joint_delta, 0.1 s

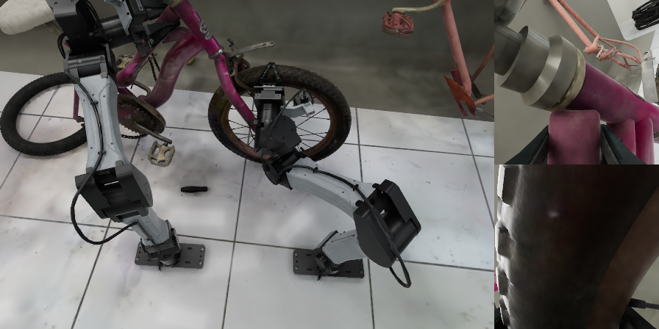R joints 46 78 49 53 46 64, 354 -39 398, 96 -5 28, 27 -15 -95, 57. L joints 19 91 105 -5 82 21, 381 184 526, 46 -89 2, -76 -41 -50, 33. Camera -188 -11 918, 49 3 -87, 6 -100 0

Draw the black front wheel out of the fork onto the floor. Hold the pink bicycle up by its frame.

R494483545479487497459 L530496510545429477468
